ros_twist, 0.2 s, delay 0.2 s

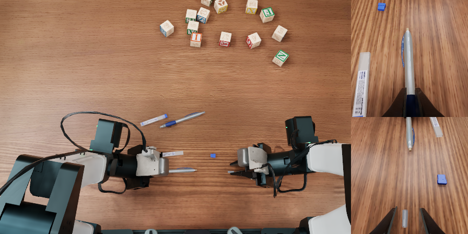R 179 -105 24, 0 83 -55, 100 0 -1, 22. L 178 81 15, -1 -80 -60, -100 0 2, 10. Camera 30 54 898, 32 -1 -95, -1 -100 0

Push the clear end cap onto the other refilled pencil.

right_twist: {linear: {x: -0.006, y: -0.011, z: -0.024}, angular: {x: 0.00, y: 0.01, z: -0.02}}
right_gripper: {position: 0.022}
left_twist: {linear: {x: 0.000, y: 0.000, z: 0.000}, angular: {x: 0.00, y: 0.00, z: 0.00}}
left_gripper: {position: 0.007}
